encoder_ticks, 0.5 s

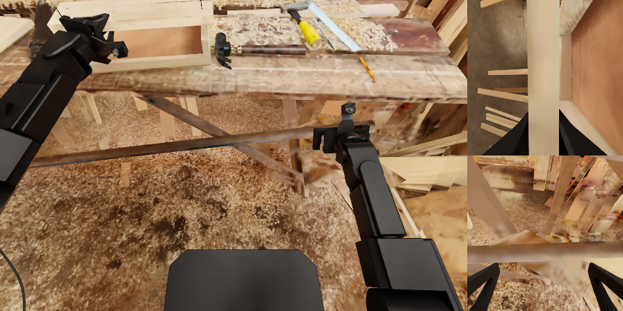R joints -5 8 0 -85 0 0 34, 598 -274 -112, 83 -10 -56, -2 -99 14, 99. L joints 38 -39 -29 66 -43 0 11, 765 351 125, 96 -28 1, 1 0 -100, 24. Torso joints 100. Base. Camera 214 28 412, 49 1 -87, 0 -100 -1
1995,2142,2043,1077,2044,2045,2438,99,2481,1606,1713,2797,1558,2045,2173,24,100,0,0,2048

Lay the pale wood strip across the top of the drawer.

1995,2142,2043,1077,2044,2045,2438,99,2466,1611,1713,2788,1550,2068,2177,0,100,0,0,2048
